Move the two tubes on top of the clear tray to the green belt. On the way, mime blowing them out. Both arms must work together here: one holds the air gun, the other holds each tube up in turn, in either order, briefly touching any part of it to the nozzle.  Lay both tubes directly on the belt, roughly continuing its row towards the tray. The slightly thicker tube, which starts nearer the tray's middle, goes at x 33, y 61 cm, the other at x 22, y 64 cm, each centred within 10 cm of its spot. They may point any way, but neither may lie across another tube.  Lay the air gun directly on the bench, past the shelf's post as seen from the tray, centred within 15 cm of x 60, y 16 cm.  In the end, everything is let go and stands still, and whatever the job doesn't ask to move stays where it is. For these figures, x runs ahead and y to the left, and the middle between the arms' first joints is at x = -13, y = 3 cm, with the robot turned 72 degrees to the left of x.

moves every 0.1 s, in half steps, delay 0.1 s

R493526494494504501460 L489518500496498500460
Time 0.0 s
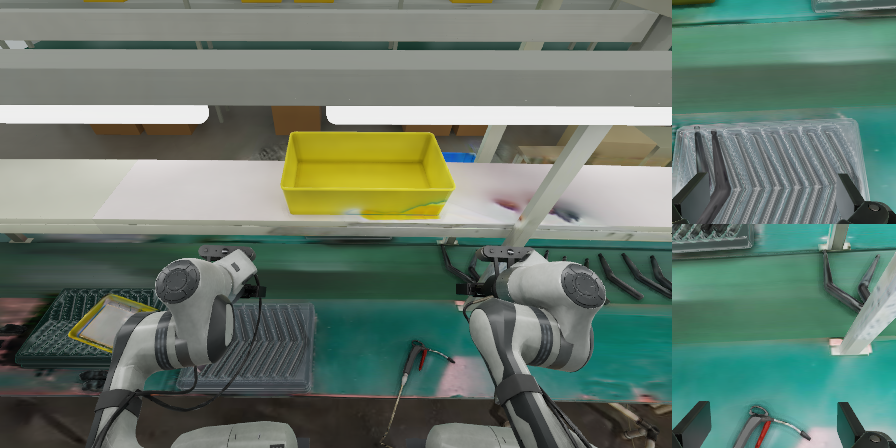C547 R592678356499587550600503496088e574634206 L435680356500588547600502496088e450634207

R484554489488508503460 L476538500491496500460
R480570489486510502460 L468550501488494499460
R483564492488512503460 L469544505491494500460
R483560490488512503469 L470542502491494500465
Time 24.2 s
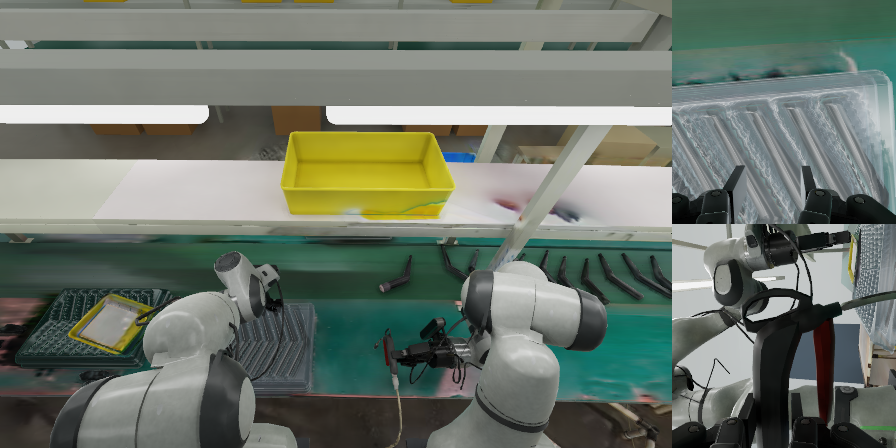C547 R538723328402482489482598499027e585623315 L439741370514599510599487492042e445607269

L434492475496488506500
L432492476496486506500
L454494481497490503500
L452494480497492503500
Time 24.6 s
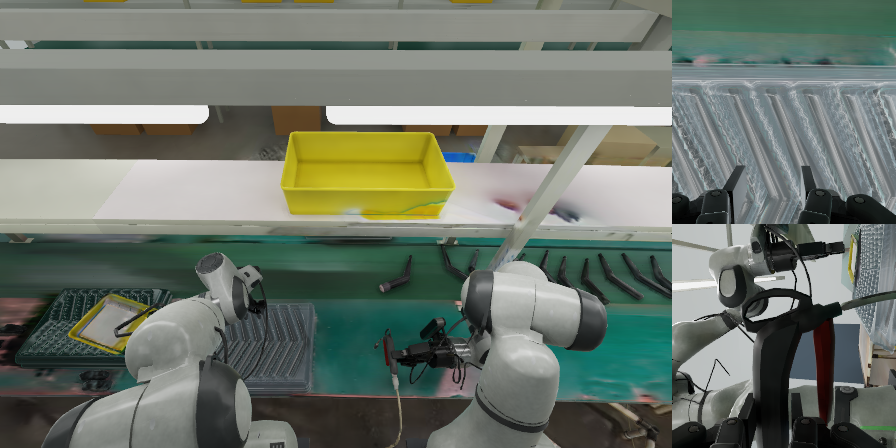C547 R538723328402482489482598499027e585623315 L425739366510599509600490502042e444607266

L445494481495490504500
L449494483497490503500
L450494481497490503500
L450494481498490505500
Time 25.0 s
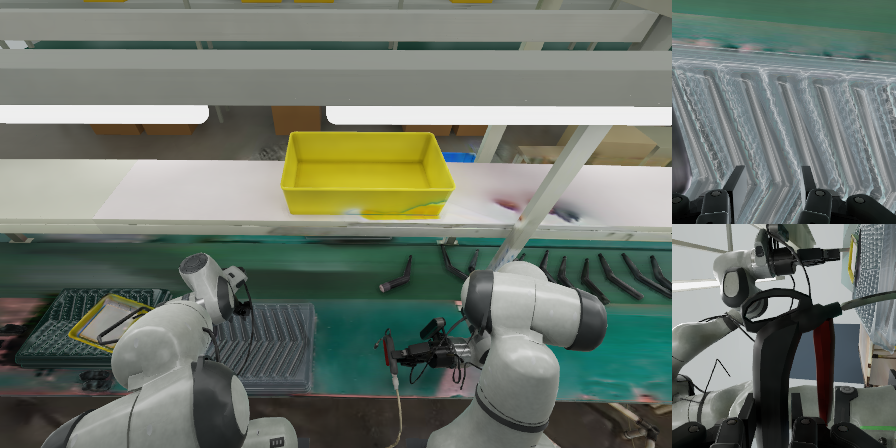C547 R538723328402482489482598499027e585623315 L415738364506599508599493509042e444607265

L450496481497490503500
L452494482497490503500
L460496483497492503500
L453496484497492503500
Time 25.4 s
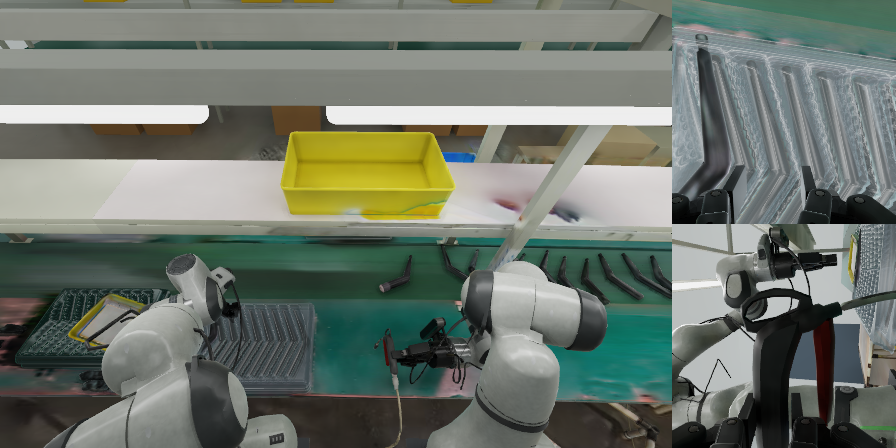C547 R538723328402482489482598499027e585623315 L404736361502600507599497516042e444607264

L473498488
L482500493498496501500
L481502491
L476502491498496501500
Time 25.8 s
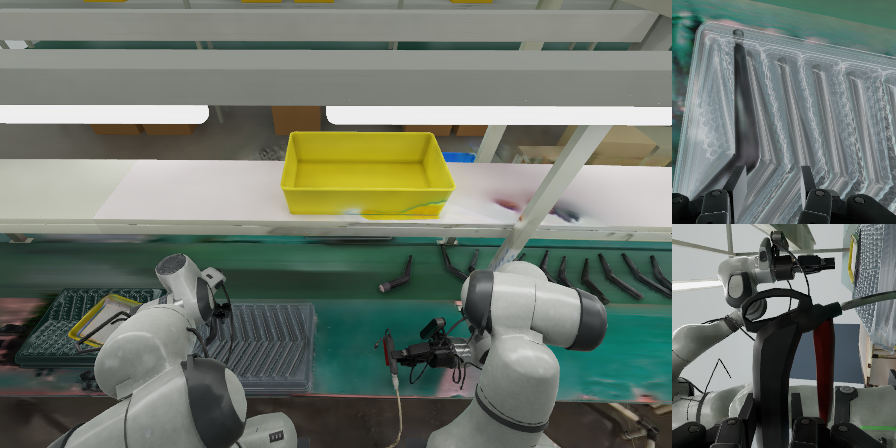C547 R538723328402482489482598499027e585623315 L398735359500600506598498520042e443607265

L483500492498496501500
L489500494
L488502492498496501500
L488502492
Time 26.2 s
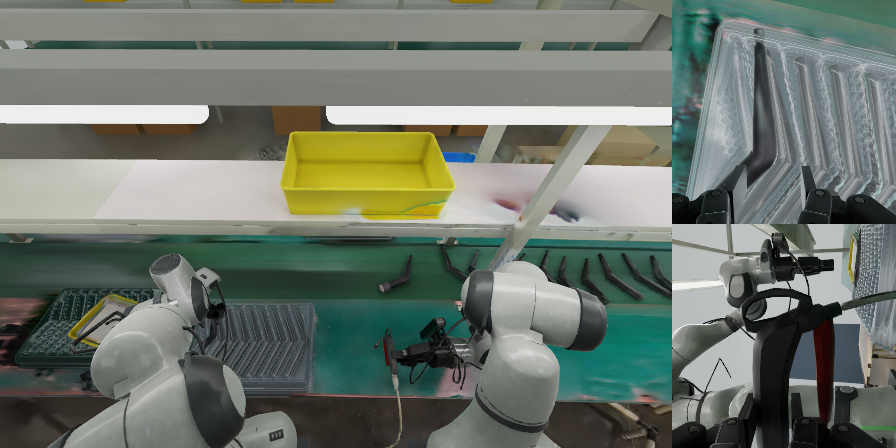C547 R538723328402482489482598499027e585623315 L395735358499600505597499522042e443607265

L488502492
L493502494500498500500
L496504495
L501504497
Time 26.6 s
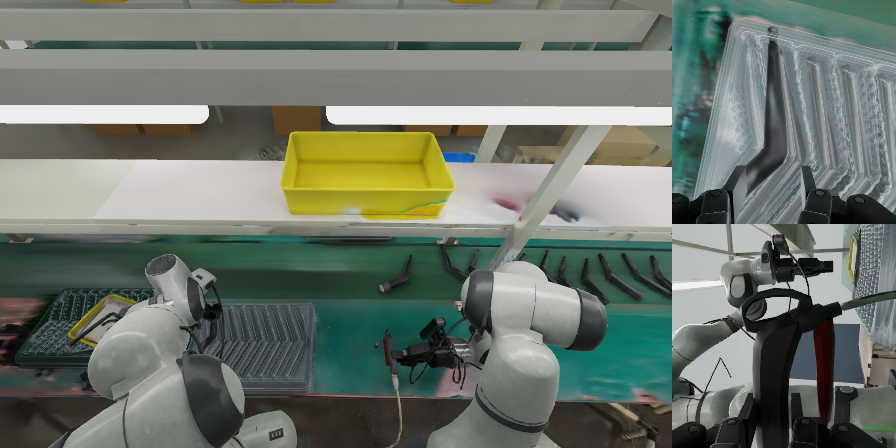C547 R538723328402482489482598499027e585623315 L393734357499600505597500524042e443607265

L504504498
L504504498
L504504498
L504504498
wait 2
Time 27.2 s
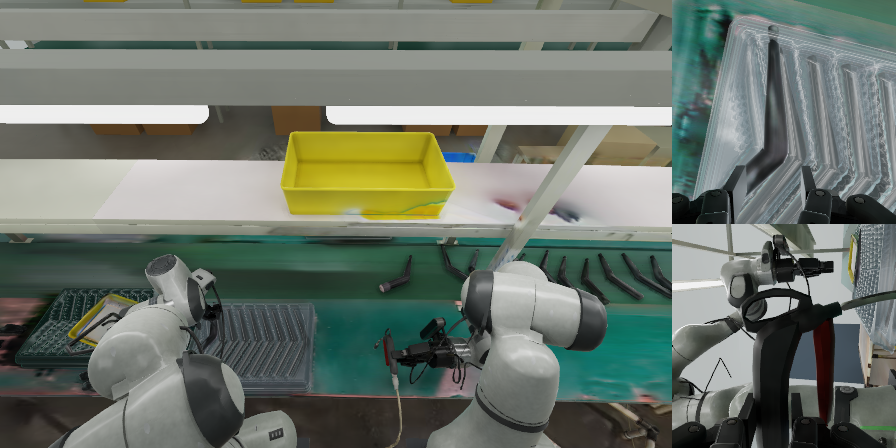C547 R538723328402482489482598499027e585623315 L393735357499600505597500524042e443607266

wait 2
L495524513512500503500
L490550526527498507500
L489568529535498509500
L493558523531498506500
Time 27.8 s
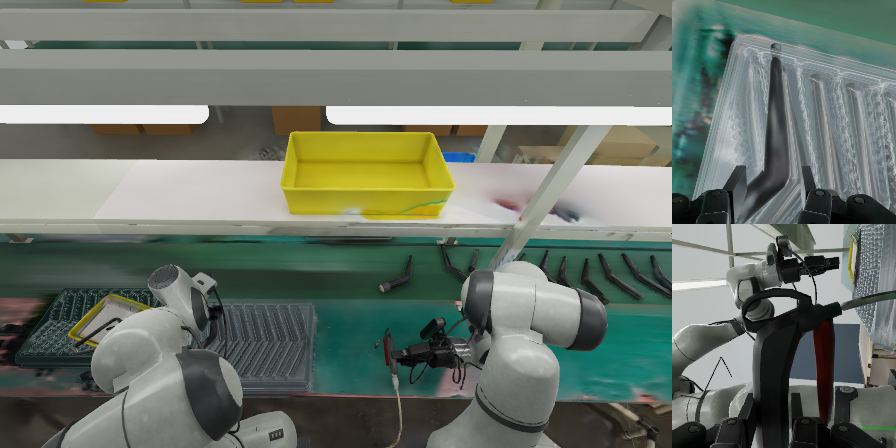C547 R538723328402482489482598499027e585623315 L391743361494598520597500525042e441607269

L495532522521498504500
L497528512510500502500
L499528503
L498528501
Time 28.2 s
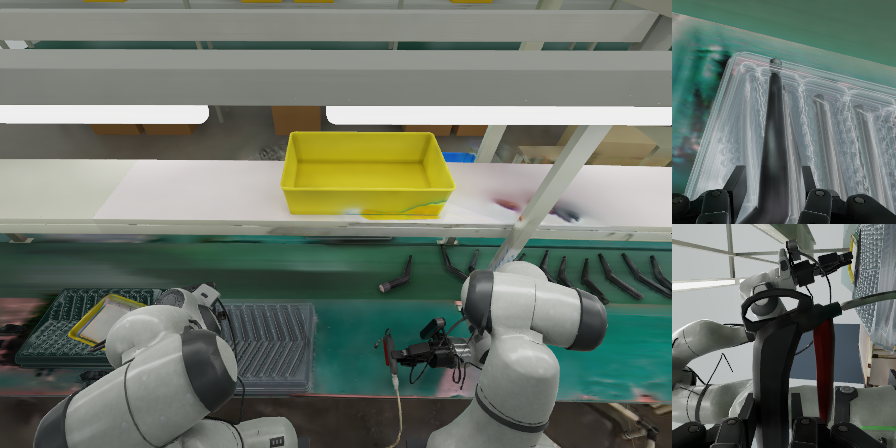C547 R538723328402482489482598499027e585623315 L391750364492595529597500526042e438608276

L498522501
L499512503
L498510501
L498510501
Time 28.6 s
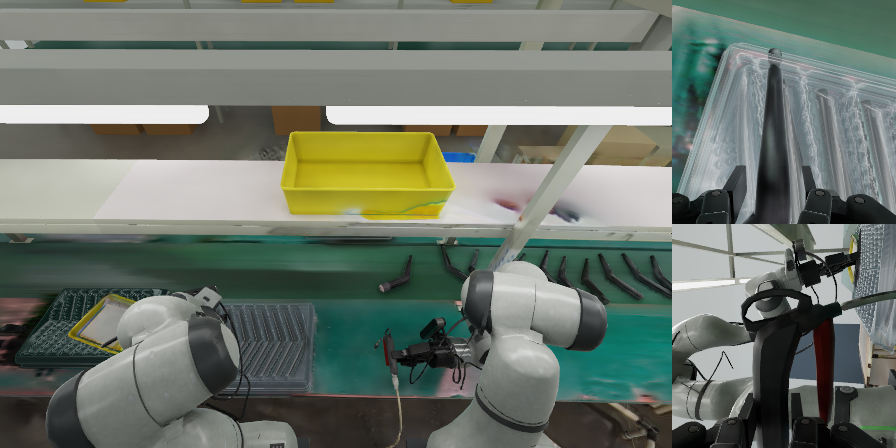C547 R538723328402482489482598499027e585623315 L391753364492595529597500526042e437609281

L498516501
L499516503
L499512503
L499506503
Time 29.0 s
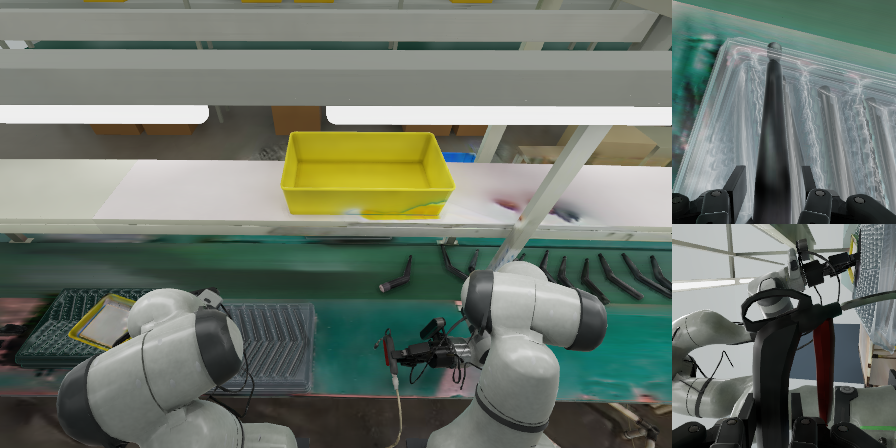C547 R538723328402482489482598499027e585623315 L391756364492595529597500526042e438609285

hold
hold
hold
hold
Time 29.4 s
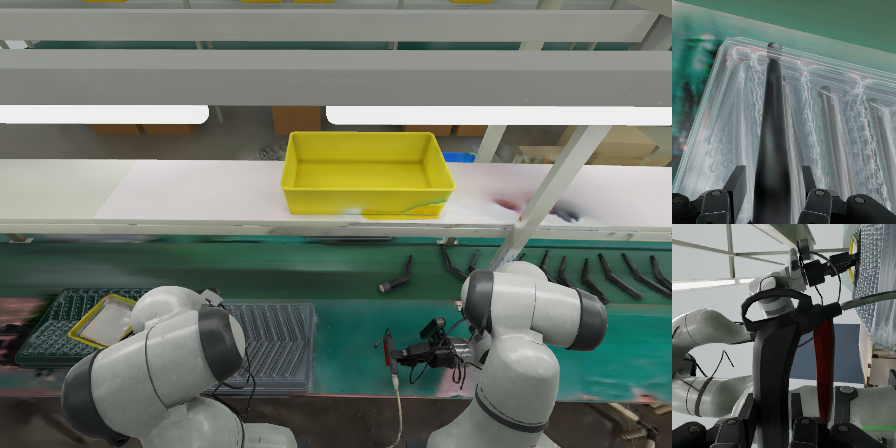C547 R538723328402482489482598499027e585623315 L391756364492595529597500526042e438609286

L500500500500500500460
L500500500499500498460
L500500500499500498461
L500498500500500500472
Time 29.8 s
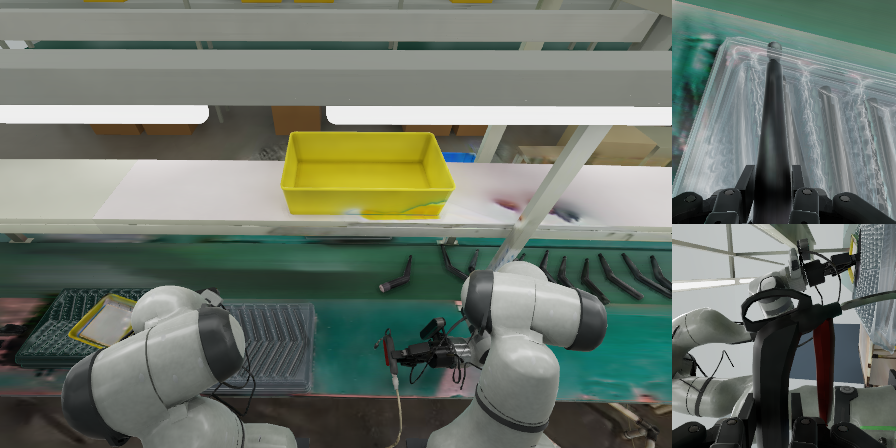C547 R538723328402482489482598499027e585623315 L391756364493595529597500526025e438609286

L500498500500500500475
L500498500500500500475
L500498500500500500475
hold
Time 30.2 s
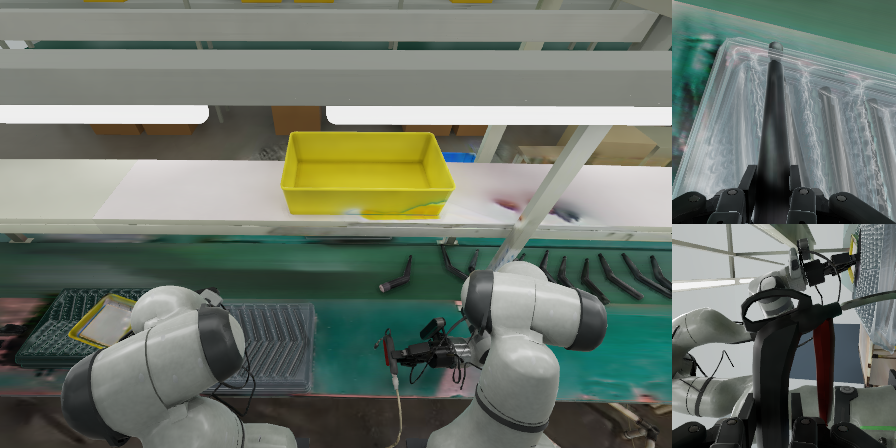C547 R538723328402482489482598499027e585623315 L391756364492595529597500526025e438609285

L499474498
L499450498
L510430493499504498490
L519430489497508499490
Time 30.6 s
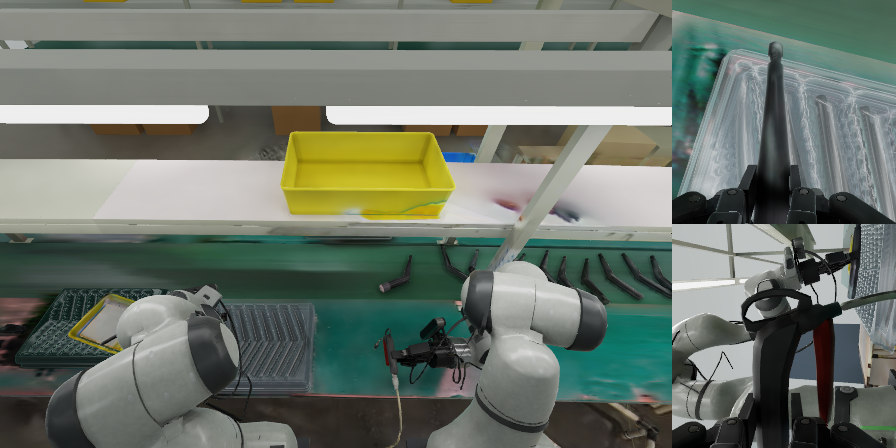C547 R538723328402482489482598499027e585623315 L391748364493595529597500524025e438608277

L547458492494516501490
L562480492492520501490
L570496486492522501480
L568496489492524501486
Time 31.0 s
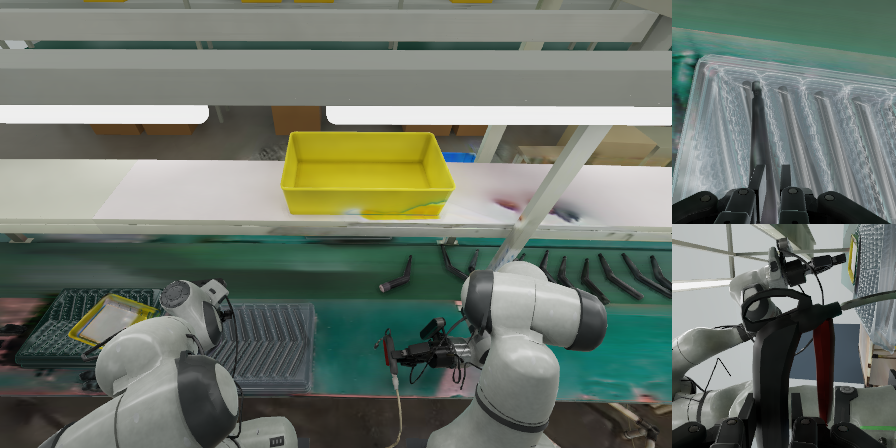C547 R538723328402482489482598499027e585623315 L402742363496597526599501511007e441607264

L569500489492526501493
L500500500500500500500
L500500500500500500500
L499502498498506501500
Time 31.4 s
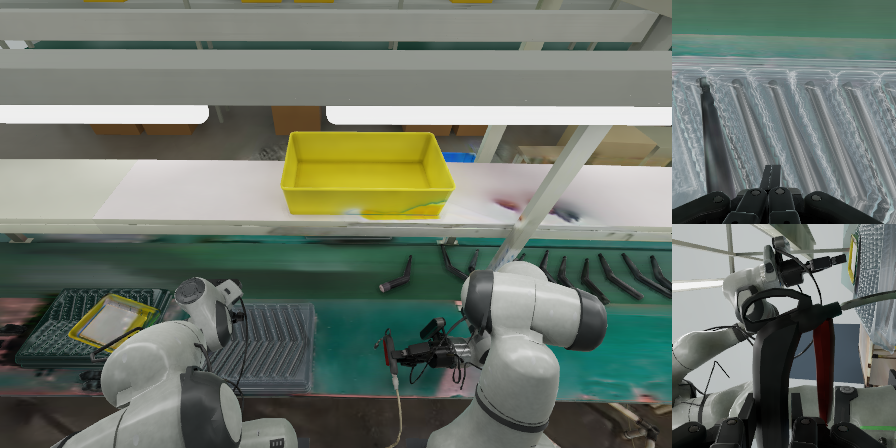C547 R538723328402482489482598499027e585623315 L406742362498597524600502503001e443607261

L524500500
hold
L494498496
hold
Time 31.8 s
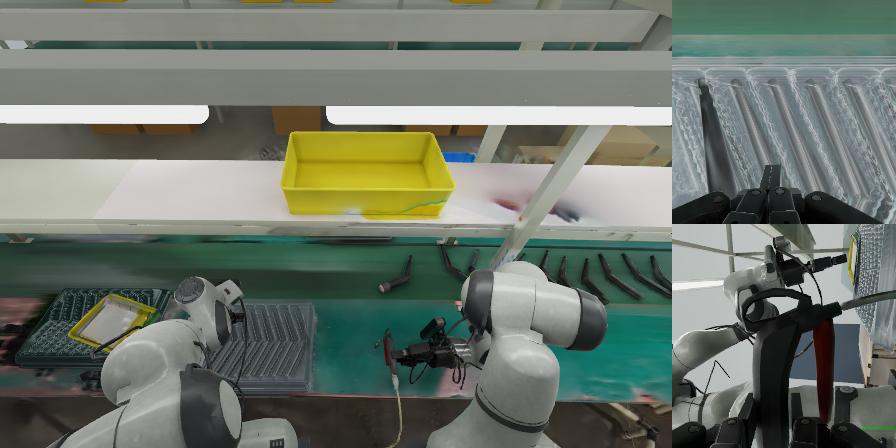C547 R538723328402482489482598499027e585623315 L409742362499597523600501501001e442607262

hold
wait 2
L482504493503492501540
L462512489504484500540
L450518487506480499539
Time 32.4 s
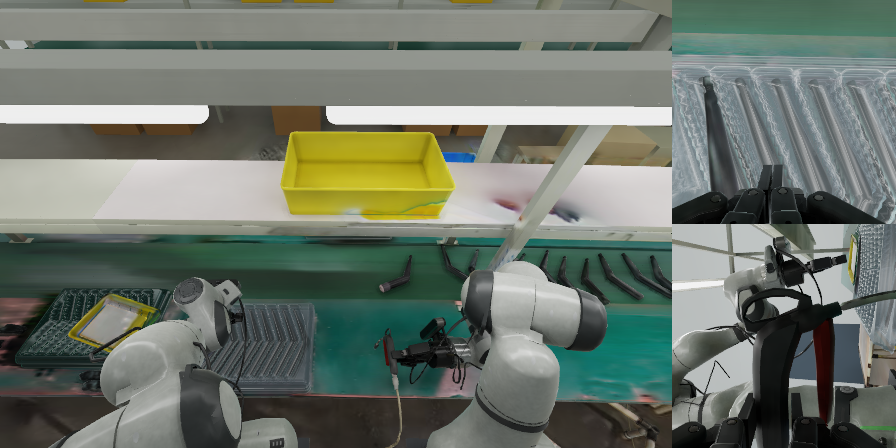C547 R538723328402482489482598499027e585623315 L406743361497597524600501507013e442607263

L452518491506480499530
L454516494504482500520
L455514492504482500510
L472510495503490501500
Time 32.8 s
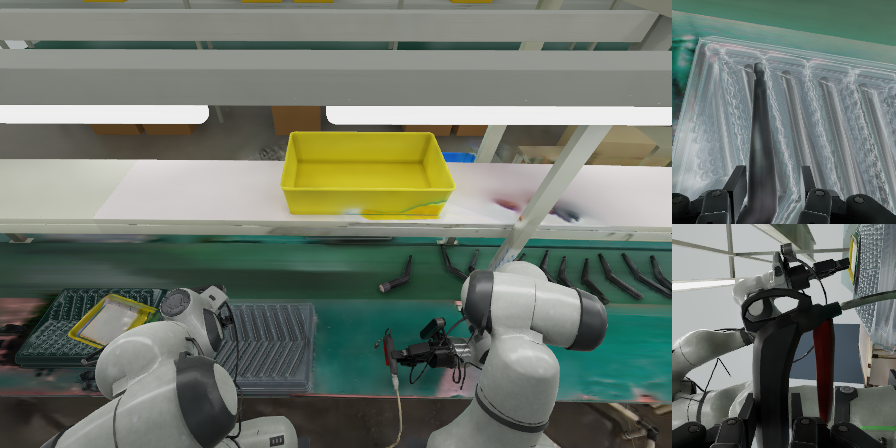C547 R538723328402482489482598499027e585623315 L397746359494596527598500521043e440607266

L489518500
L500528500
L498532501
L498526501
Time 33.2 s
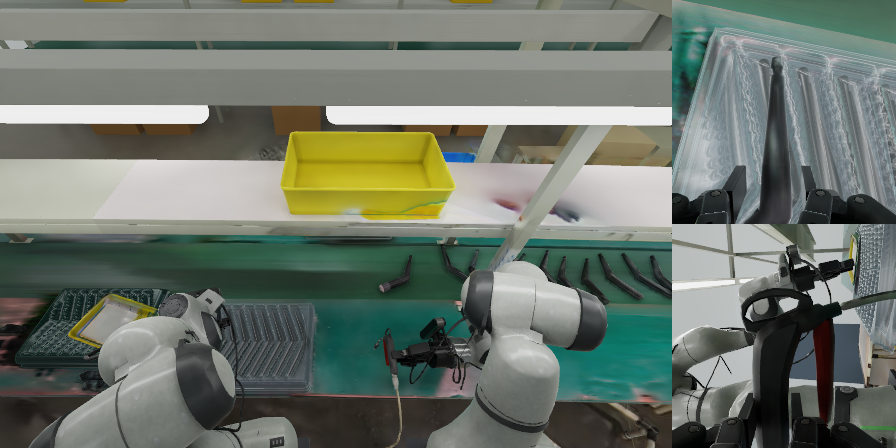C547 R538723328402482489482598499027e585623315 L396751359494596527598500522042e439607271

L499512503
L498512501
L496514502
L496516502
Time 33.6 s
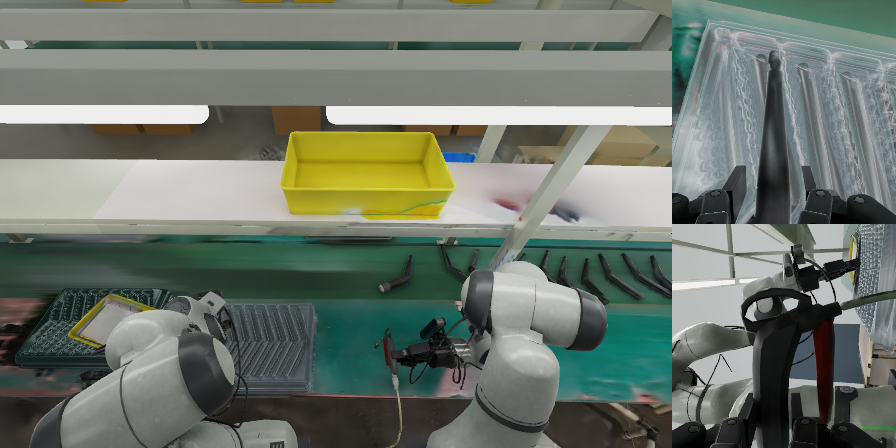C547 R538723328402482489482598499027e585623315 L396753359494596527598500522042e437608275

L496516502
L498512501
L496508500
L496504502
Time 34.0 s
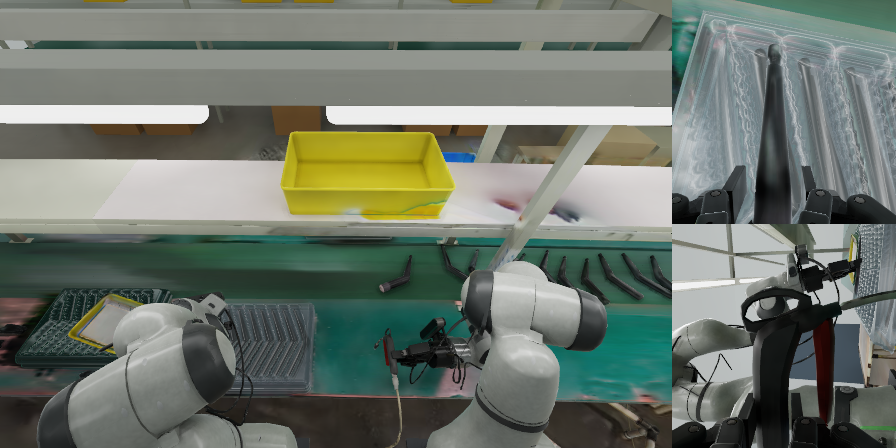C547 R538723328402482489482598499027e585623315 L396756359494596527598500522042e437608278

L496500502
hold
hold
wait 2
L497504499500500500460
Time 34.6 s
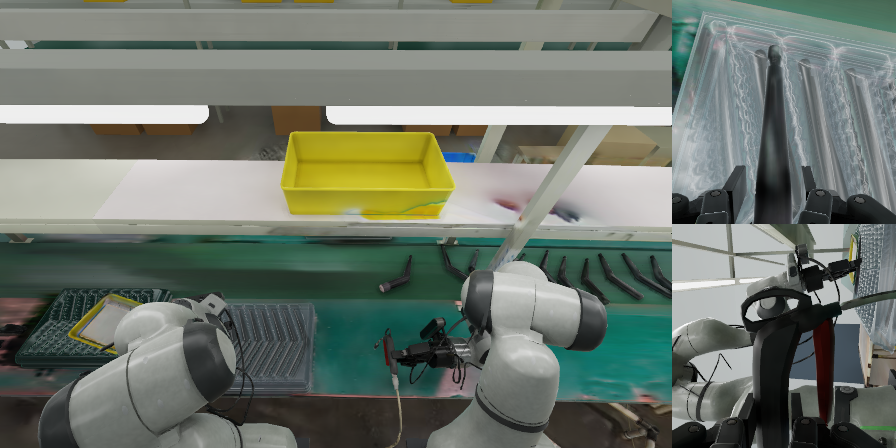C547 R538723328402482489482598499027e585623315 L395755359494596527598500522042e437608278

L498506501500500500460
L498504501500500500461
L501500502500500500472
L499500498500500500475
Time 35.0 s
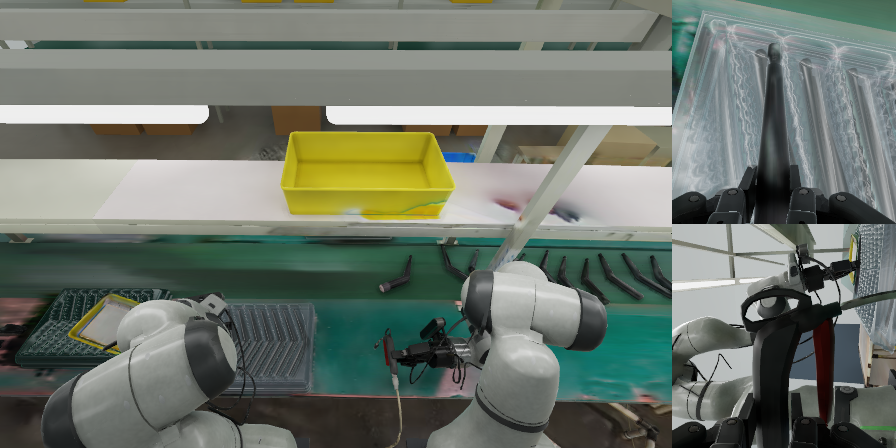C547 R538723328402482489482598499027e585623315 L395756359494596527598500522025e437608279

L500498500500500500475
L500498500500500500476
hold
L502474499
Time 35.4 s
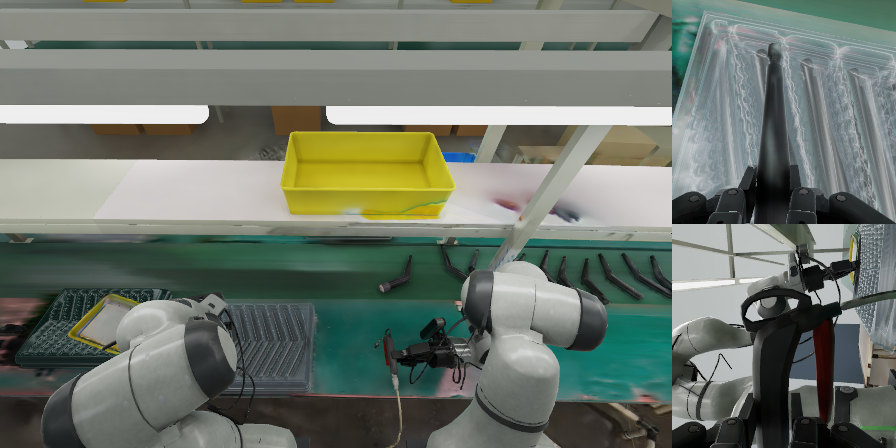C547 R538723328402482489482598499027e585623315 L395756359493596527598500522025e437608276

L502448499
L508428494500504500490
L520432491497508499490
L550460495496516500490
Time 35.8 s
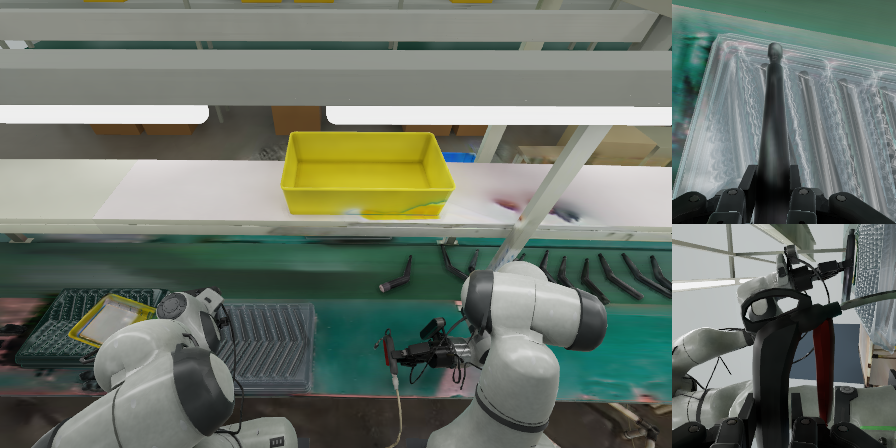C547 R538723328402482489482598499027e585623315 L397744359494596527598500519025e440607265

L564478496494522501490
L571496492494524501490
L571498492493526499490
L571500492493526499490
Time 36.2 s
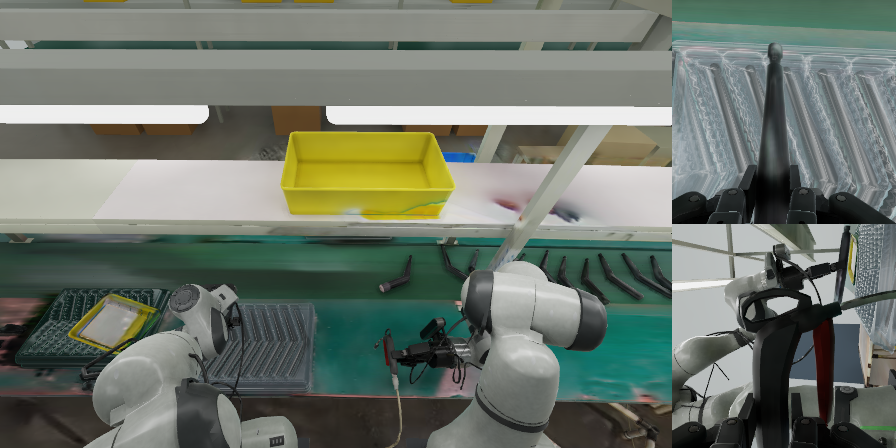C547 R538723328402482489482598499027e585623315 L411742358498597523600502501025e444608256

L572500494494526501490
L572500494496526500490
L571502492496526500490
L572500494496526500490
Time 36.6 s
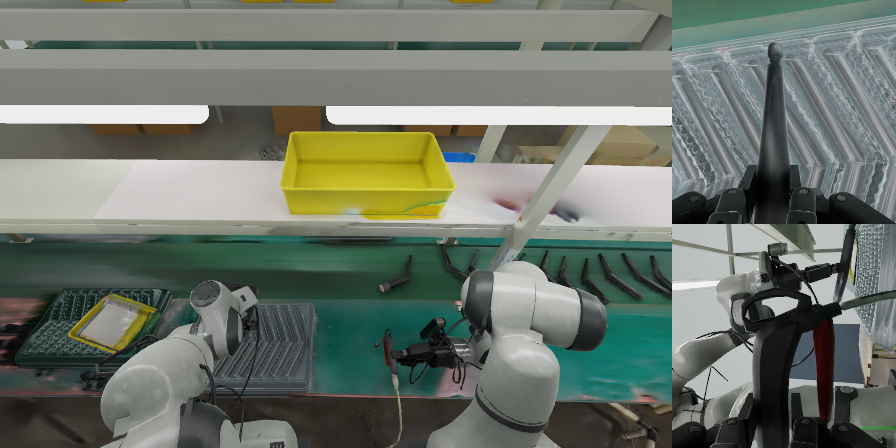C547 R538723328402482489482598499027e585623315 L425742356502598518598502482025e444608253

L575500495497526499490
L575500495497524497490
L571502492497524497490
L571502492497526497490
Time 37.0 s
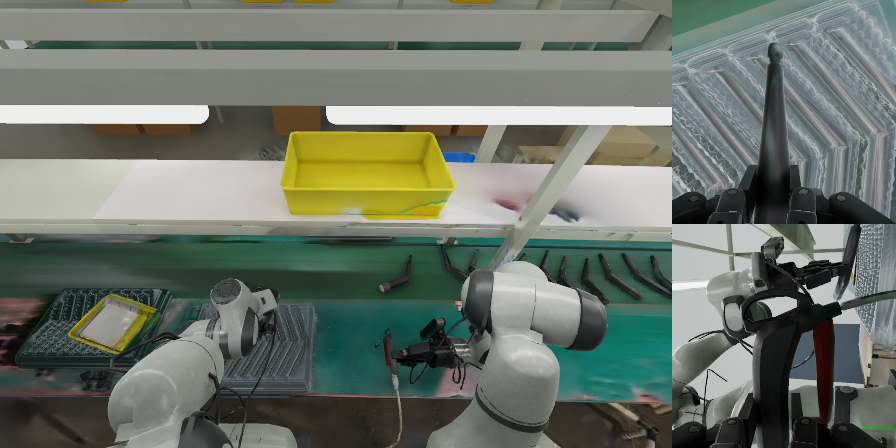C547 R538723328402482489482598499027e585623315 L440743355505599515593501464025e443609251

L572502494499526498490
L572502494500526496490
L574502493500526496490
L574502493500526496490
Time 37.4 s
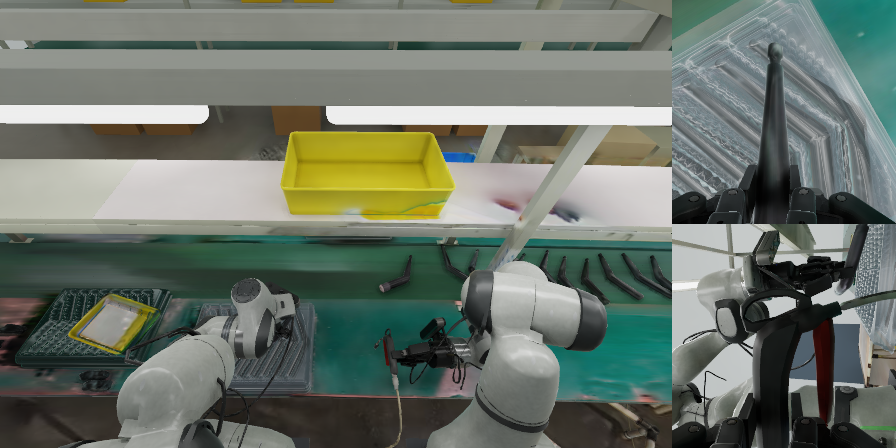C547 R538723328402482489482598499027e585623315 L454744354509599513584500446025e441609252

L572502494501526497490
L573504496501526497490
L574506498502526495490
L574506498502524495490
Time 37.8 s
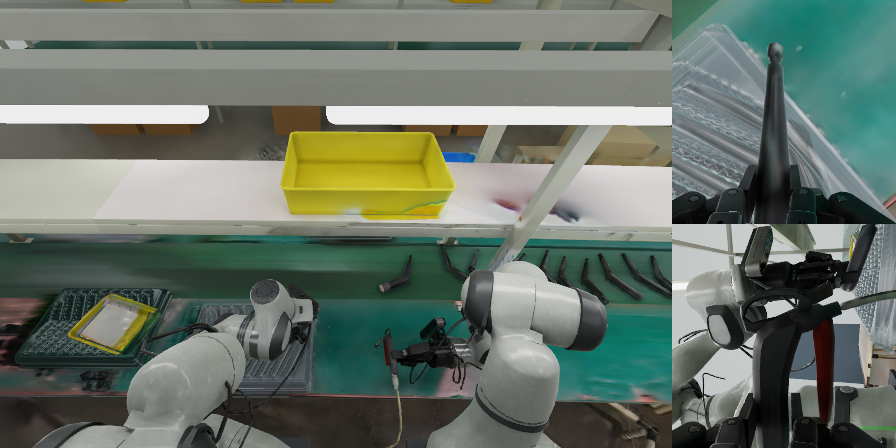C547 R538723328402482489482598499027e585623315 L469744353512599511572499431025e439608255

L571504497502524495490
L570504495502526495490
L573504496502526495490
L573506496504526494490
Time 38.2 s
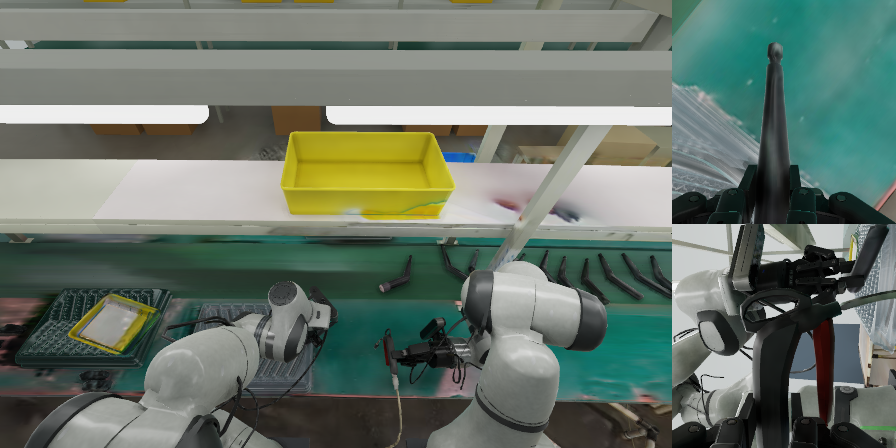C547 R538723328402482489482598499027e585623315 L484745351517598510558498418025e439608260

L574506498504526494490
L571506497504526494490
L571504497502526495490
L571504497502524495490
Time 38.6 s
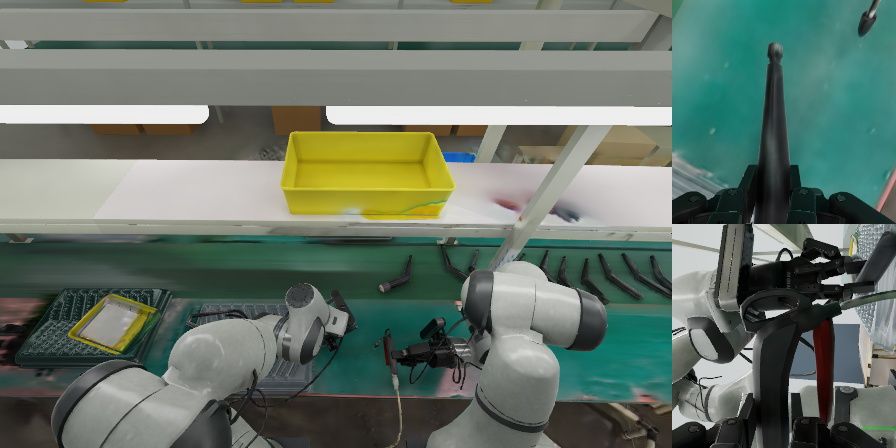C547 R538723328402482489482598499027e585623315 L498746350522597509540499409025e442607267

L563504498502522495490
L541504499503514497490
L531502497501512497490
L531500495501512497490
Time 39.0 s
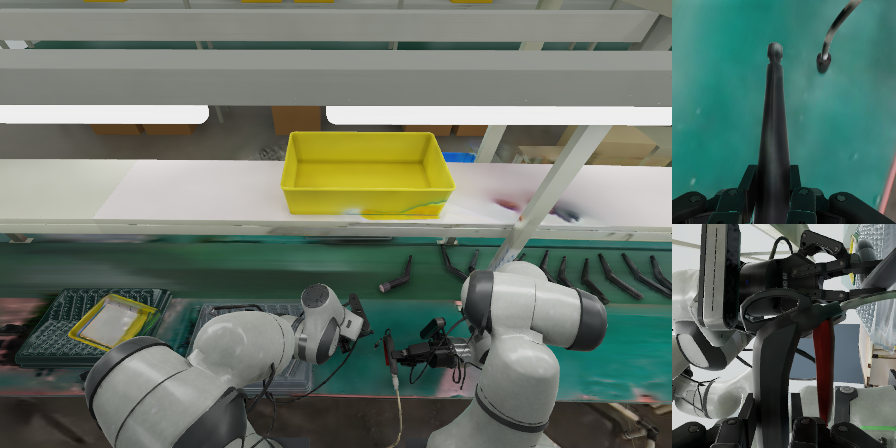C547 R538723328402482489482598499027e585623315 L508747350525597508529500404025e445607272

L534502493501510497490
L527504497501508497490
L519502498501508497490
L511500500
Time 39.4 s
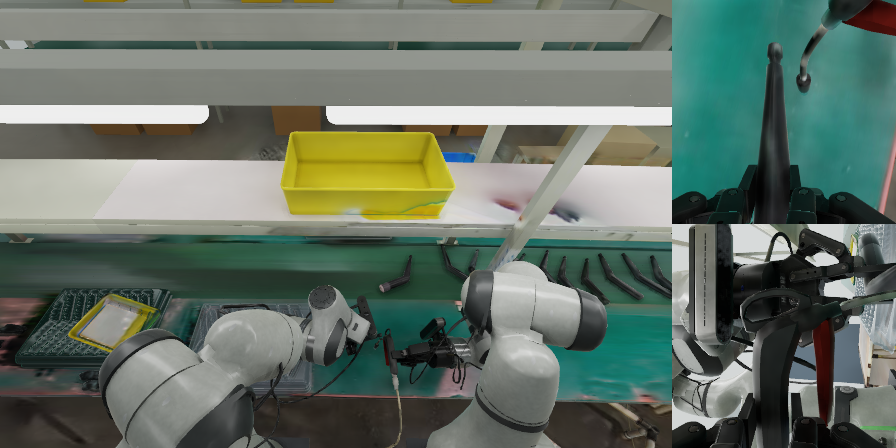C547 R538723328402482489482598499027e585623315 L514747348527596507522500402025e447607274

L506500495
L504500489
L504500485
L505498482
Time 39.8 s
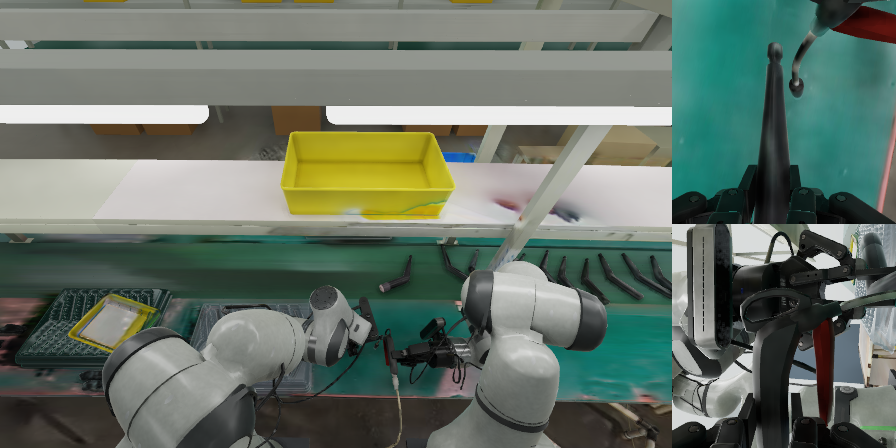C547 R538723328402482489482598499027e585623315 L515748347527596506521500402025e447607274

L503498488
L501498493
L502498495
L502498495
